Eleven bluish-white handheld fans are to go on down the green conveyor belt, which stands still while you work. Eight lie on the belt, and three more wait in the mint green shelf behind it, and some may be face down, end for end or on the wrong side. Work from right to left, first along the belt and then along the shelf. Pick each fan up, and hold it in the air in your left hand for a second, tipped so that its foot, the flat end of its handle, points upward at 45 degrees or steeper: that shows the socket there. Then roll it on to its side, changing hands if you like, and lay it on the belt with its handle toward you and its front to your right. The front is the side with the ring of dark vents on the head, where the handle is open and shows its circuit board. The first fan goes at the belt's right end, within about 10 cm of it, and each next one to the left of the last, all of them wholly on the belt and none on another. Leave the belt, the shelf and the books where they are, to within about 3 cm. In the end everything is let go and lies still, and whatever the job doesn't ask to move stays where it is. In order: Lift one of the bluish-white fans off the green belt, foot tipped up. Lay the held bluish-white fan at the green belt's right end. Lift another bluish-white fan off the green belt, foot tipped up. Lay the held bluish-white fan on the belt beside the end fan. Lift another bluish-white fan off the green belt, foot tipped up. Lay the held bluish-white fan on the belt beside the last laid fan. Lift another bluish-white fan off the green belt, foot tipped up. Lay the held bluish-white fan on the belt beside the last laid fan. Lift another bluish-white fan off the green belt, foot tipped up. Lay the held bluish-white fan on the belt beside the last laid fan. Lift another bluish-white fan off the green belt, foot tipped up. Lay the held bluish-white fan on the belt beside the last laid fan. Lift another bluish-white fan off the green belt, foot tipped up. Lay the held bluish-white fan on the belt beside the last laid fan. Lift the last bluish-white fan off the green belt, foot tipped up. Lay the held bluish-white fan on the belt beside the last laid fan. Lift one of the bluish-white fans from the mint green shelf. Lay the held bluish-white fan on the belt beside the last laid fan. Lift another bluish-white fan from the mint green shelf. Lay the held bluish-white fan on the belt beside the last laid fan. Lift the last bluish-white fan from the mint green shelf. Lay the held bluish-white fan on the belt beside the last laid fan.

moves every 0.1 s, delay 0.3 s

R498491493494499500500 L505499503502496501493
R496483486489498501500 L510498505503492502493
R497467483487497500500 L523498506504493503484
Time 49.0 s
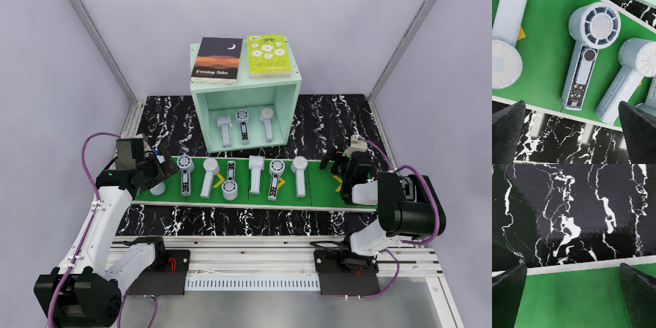C559 R586699377503540592598517489087 L432677346505577563589468532088

R498454485489496500500 L531496507506493503488
R498455483487495500500 L534495509508494503491
R498476483488495500500 L521495509507493502500
R501486476485495500500 L521497510507493502487
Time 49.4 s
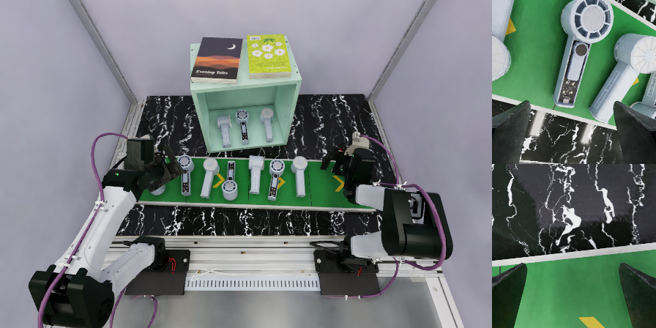C559 R586694374502546589598517489087 L438677346503578563590470532074

R505488471484494500500 L526497509506494502487
R509477468485494500500 L537498508507497502491
R507470476491494500500 L532496508506498501500
R505472477491493500500 L531492510508496501500
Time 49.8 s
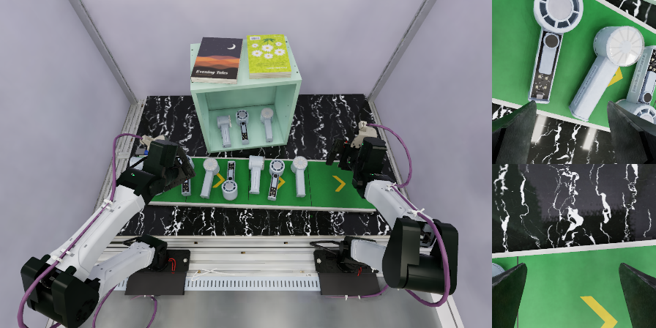C559 R586685369500555584598515490087 L448677346501575566591471531062

R504479475490492500500 L533488511509497501500
R507479473488493499500 L543487511509499501500
R504479478492494499500 L536485512509499500500
R504474475491493499500 L535485513509498500500
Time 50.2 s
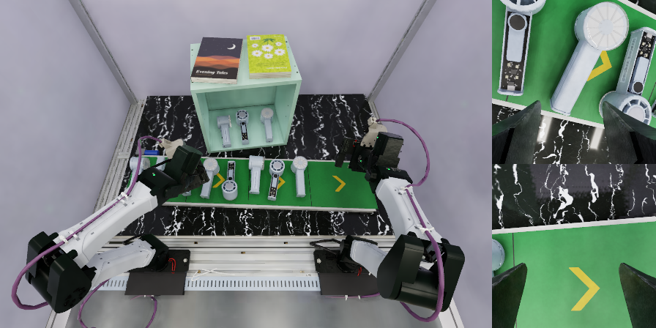C559 R590678363498563577599514491087 L458681344501576565593475528057

R505471471490492499500 L537487512509498501500
R510465466487492499500 L545488509509500502500
R506472473490492499500 L535488509508499501500
R504476470488492499500 L533489509508498501500
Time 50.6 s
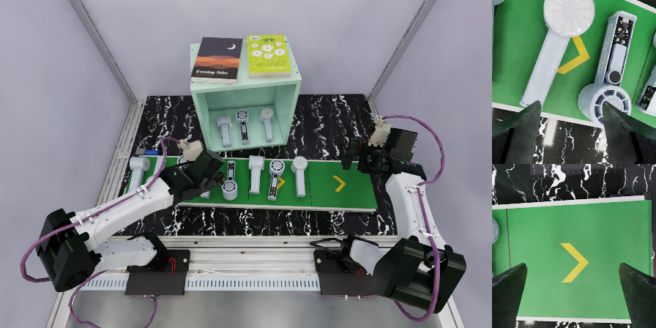C559 R594674356497571570599512493087 L470682343501575566595479523057

R504480467485492500500 L533488510508498501500
R510474464484492499500 L542489508508500502500
R508475472488493499500 L535491505507501502500
R507475471488493499500 L533492505507500503500
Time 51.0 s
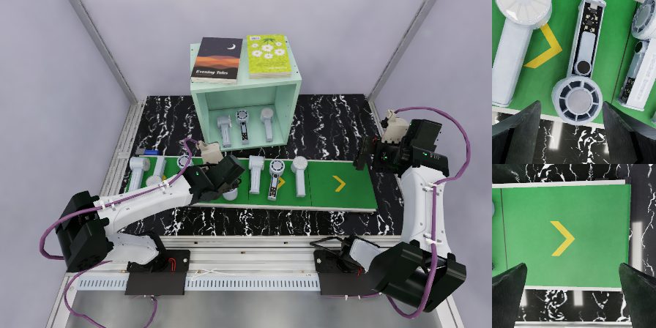C559 R598664349497578563600508495087 L481683343501573568596482519057

R507475471487493498500 L534491506507500504500
R512471472488495498500 L538491507507500504500
R514472481493497497500 L541494505506502505500
R512476488496499497500 L539496503506502506500
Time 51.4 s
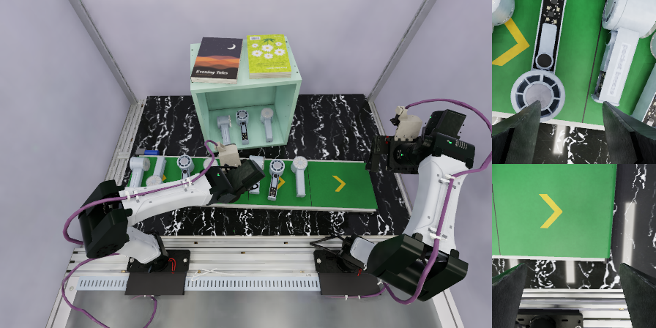C559 R603657342497584554600505498087 L493684343501572570598484514057

R508483494498499498500 L530494504506501505500
R504489496 L532494503506501505500
R501494496 L532494503507501506500
R499496496 L537493504507502506500
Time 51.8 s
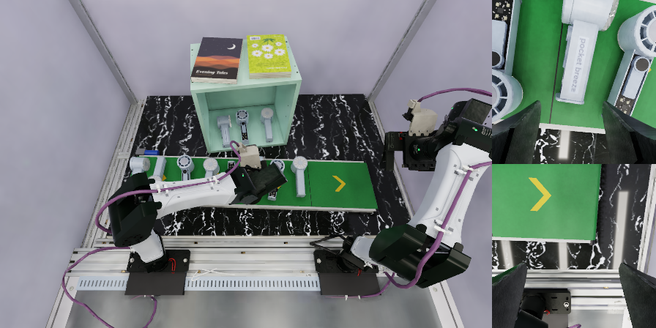C559 R609648339499587549600501500087 L507686343502570571599488509057

R499495497 L537495503507502506500
R499495498 L531496502506502506500
R500495498 L528495503506501506500
R500497499 L526494503506501506500
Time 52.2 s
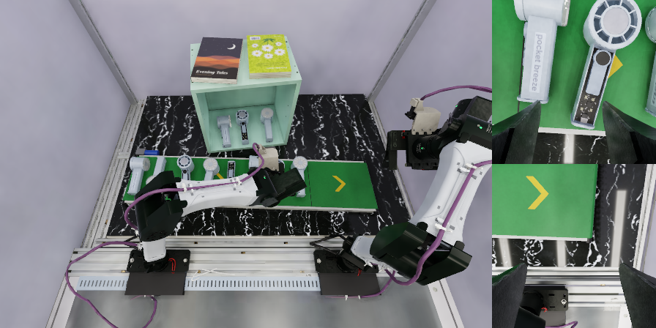C559 R609647338500587549600500500087 L519687343503568573600492504057

L524494502506501506500
L521495502506502506500
L519495502506501506500
L517494502505501506500
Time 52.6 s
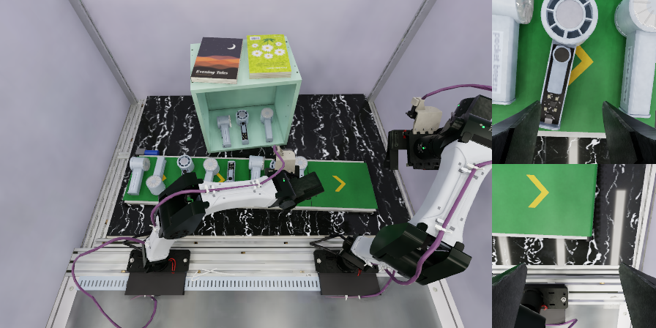C559 R609646338500587549600500500087 L530688342503567574600495501057

L516494503505501506500
L513494502505501505500
L511494502505501506500
L510494502505501506500
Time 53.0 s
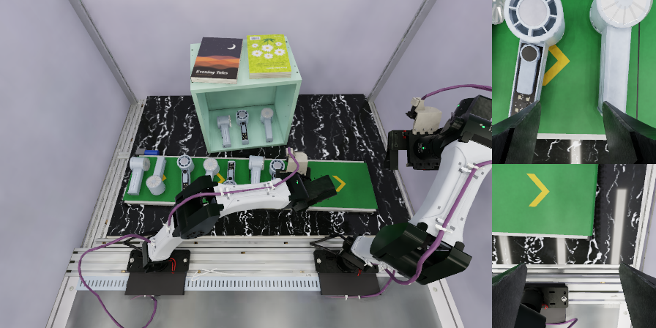C559 R609646338499588548600501500087 L538689342503566575600496499057

L511494502505501505500
L509494501505502505500
L508494501505501505500
L507493501505501505500
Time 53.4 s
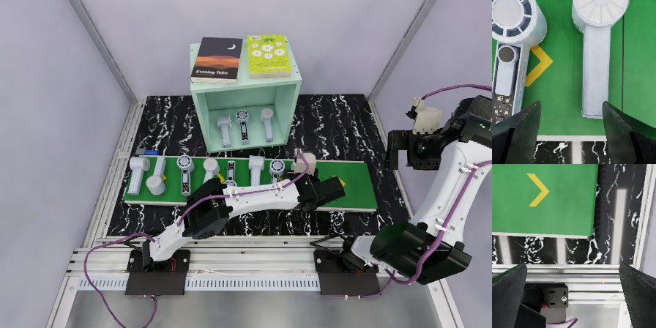C559 R609646338499588548600501500087 L543690342504565576600498497057

L507493502506501505500
L502494502505501505500
L502493502505500504500
L504492503505500503500
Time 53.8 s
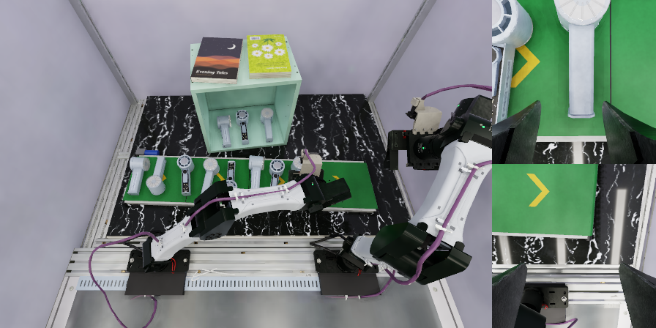C559 R609646338499588548600501500087 L547690342504565576600499496057

L507491503505500501500
L505492502505500502500
L501493502505500502500
L499493502504500503500
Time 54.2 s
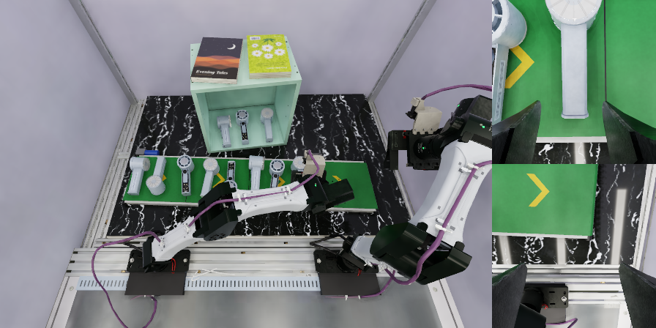C559 R609646338499588548600501500087 L549691342504564576600499495057

L498493502504500503500
L498492502504500503500
L498492503504500503500
L498493502504500502500
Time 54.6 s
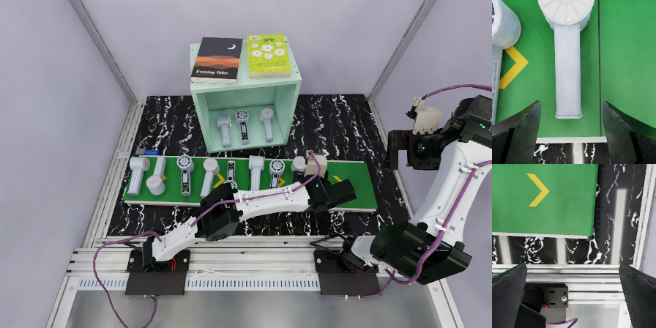C559 R609646338499588548600501500087 L550691342505564577600499495057

L498496501503500502500
L499498500
L499499500
hold
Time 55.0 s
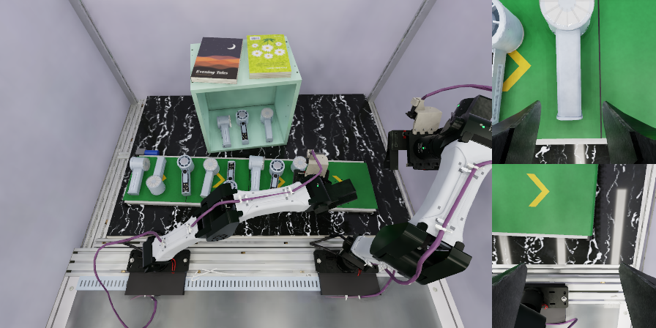C559 R609646338499588548600501500087 L550689342504562578600500495057

hold
hold
L504506504500499497500
L507512508501498495500
